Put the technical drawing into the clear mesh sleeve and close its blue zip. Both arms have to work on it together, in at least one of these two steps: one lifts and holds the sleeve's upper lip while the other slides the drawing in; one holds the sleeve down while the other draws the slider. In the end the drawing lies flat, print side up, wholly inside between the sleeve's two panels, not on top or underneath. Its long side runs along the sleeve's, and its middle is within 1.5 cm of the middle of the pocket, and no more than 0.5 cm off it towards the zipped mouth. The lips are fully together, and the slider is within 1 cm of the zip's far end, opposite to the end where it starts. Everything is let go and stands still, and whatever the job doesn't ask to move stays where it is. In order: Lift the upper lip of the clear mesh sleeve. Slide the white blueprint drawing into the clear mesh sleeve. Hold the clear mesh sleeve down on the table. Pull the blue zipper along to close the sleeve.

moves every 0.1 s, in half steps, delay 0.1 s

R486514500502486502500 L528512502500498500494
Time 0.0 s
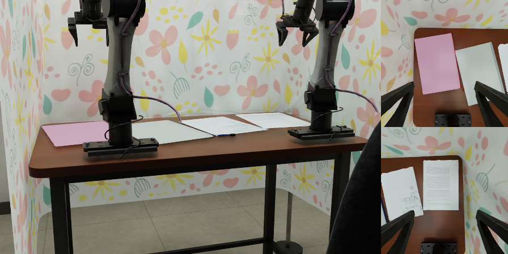C512 R599503634486589544597502526090 L428501582487589544596501528090

R472530500501472504500 L554524502498496500494
R469530501503470507500 L556524503
R461524504509464509500 L554520502502490500494
R454518507515458510500 L554520504504484503494
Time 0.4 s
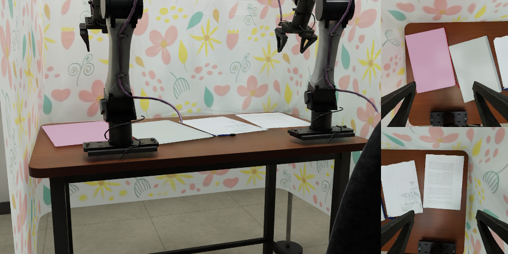C512 R596510633481590539593505536090 L437506582489590541597500526082

R457514505513462510500 L546520505504486503500
R453516505513458510500 L549522508504484501494
R448518506514454512500 L547524509506480501494
R455518503512460512500 L543520509506482501500
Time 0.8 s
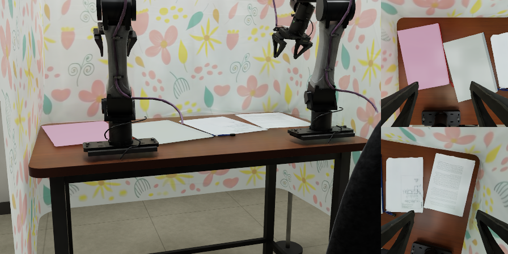C512 R591515634471589536585507552090 L448511582488591540596501527073

R453520503512458512500 L547522507506482501494
R450520506512454512500 L549524510506480501494
R455518505510460512500 L541522508506482503500
R453524505510456512500 L545526507504482501494
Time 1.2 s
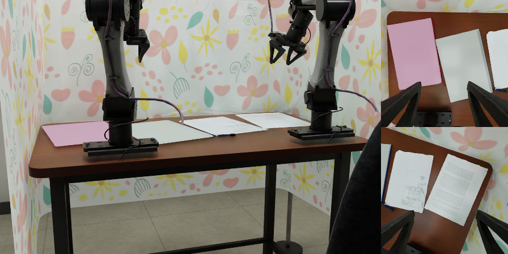C512 R586520634462587532574508566090 L459516583488592539596501528068

R451530505508454513500 L549530510504480501494
R455526503508460511500 L543528511504482503500
R453528503508458513500 L547534511502482502494
R451530501508454513500 L549534512504482503494
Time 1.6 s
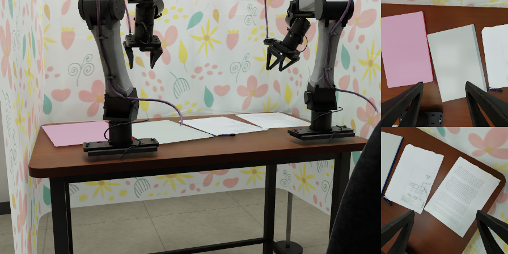C512 R582526634454585526561509578090 L468520583487592538595501532060

R455526501506460513500 L541530510504484503500
R454532499506458513500 L547536509504484501494
R452532499508454515500 L549538510504482501494
R458526498506460513500 L541534510504484503500
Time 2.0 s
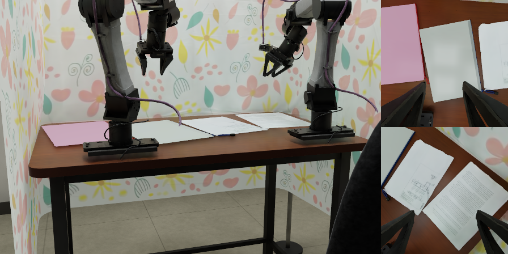C512 R576532635447583518545509589090 L477526584486592536594501535051

R456530497506458515500 L547538509504484503494
R454532495506456515500 L549542512504484503494
R458528494504460515500 L541536508504486503500
R459532492504458515500 L545542509502486502494
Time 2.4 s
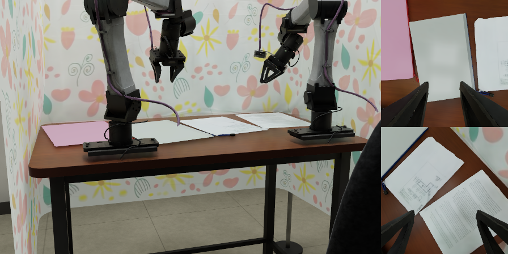C512 R572539635442581509528509596090 L487533584485593535593501537046

R459534492506456515500 L547544509504484503494
R461528490504462515500 L541538508504488503500
R461532490502458514500 L543544509504488503494
R459534492504456515500 L545546509504486501494
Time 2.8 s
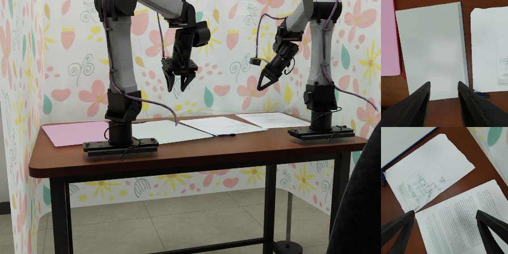C512 R568545635439579500510508599090 L495539585484593534591501540038

R463526492502462514500 L537542508504488503500
R462524496503460517500 L543550507502488502494
R461520502507458517500 L543552509504488503494
R464516500505462517500 L537544510504490503500
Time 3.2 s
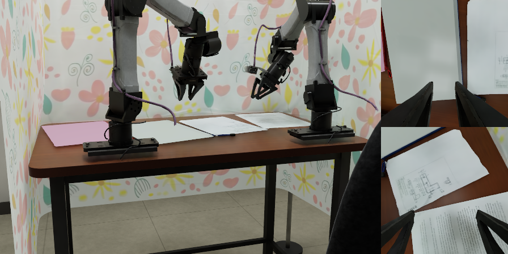C512 R564553635438578489490507599090 L503548585483593532590502544029

R464522494502462516500 L539546510504490503494
R467520493502462516500 L536542514506490501494
R469518493500464514500 L536542514506490501500
R476510488498474512500 L526526512506492501500
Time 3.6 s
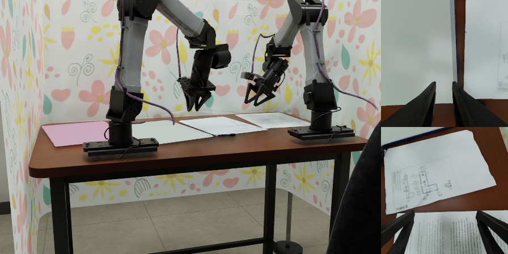C512 R560559636438576480472503596090 L509557585482594530589503546024

R478504484496478512500 L520518513506492501494
R480502487494480511500 L518516513506494501494
R480504487492480511500 L516520513504496503500
R482504485492484511500 L513522508504496503500
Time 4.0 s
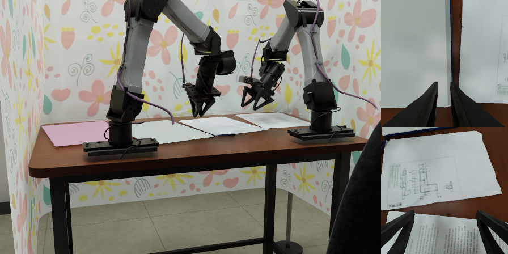C512 R558562637439576475463500593090 L512561586482594530588501548018

R484500483490486511500 L511516508504496503500
R484498483491488509500 L511512508504496503500
R482498485491488509500 L509514505503496505500
R482500483491488509500 L507514505501496504500
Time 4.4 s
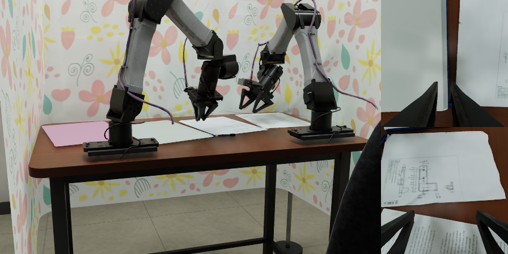C512 R558564636440575472457499590090 L514563587483594531587500549018

R484498483491490509500 L507512505
R486494484489494508500 L505506507
R488490484489496506500 L503502505
R488488484489498506500 L501500504
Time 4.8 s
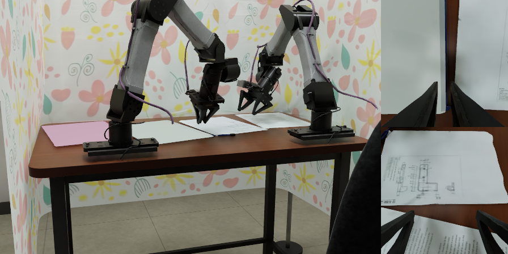C512 R557565636440575471454498589090 L515565587482594530587500549018

R488488484489498506500
R490488484487498506500
R492490487489498504500
R494494489491500503500
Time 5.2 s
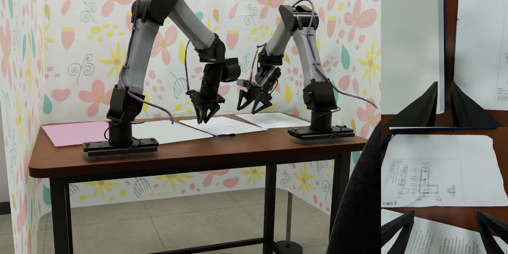C512 R556564635439573468453500588090 L516565587483594531587500550018

R497496491 L494500499
R499498496 L492500499
L494500499
L496500499
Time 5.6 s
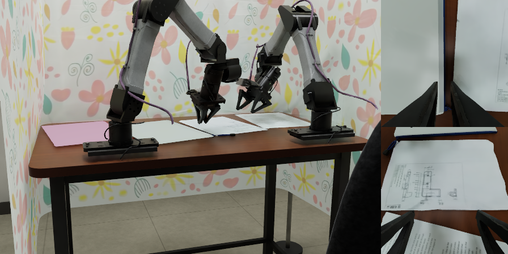C512 R555563634439571466453502588090 L515565587481593531587501550018

hold
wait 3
R500520498 L503512496
R501536494 L503522494
R502546490502500498500 L505528493
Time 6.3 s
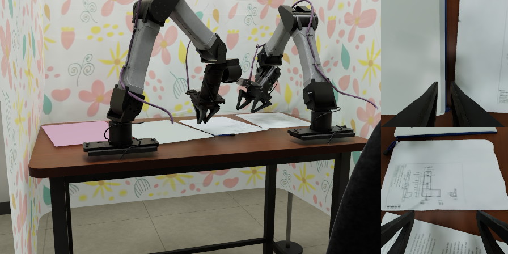C512 R555564634439571467453501588090 L515566587480593531587502550018

R502548488 L504530490
R499540492 L500528490
R498532498 L495528491
R500530500 L495526493
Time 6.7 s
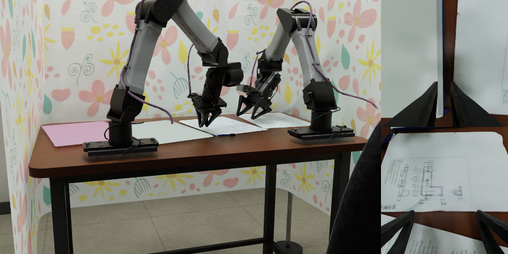C512 R555570633439572466453501588090 L517569586481593531587501550018

R500530500 L493526495
R502526498 L493522495
R503526496 L493524495
R503524494 L495524495
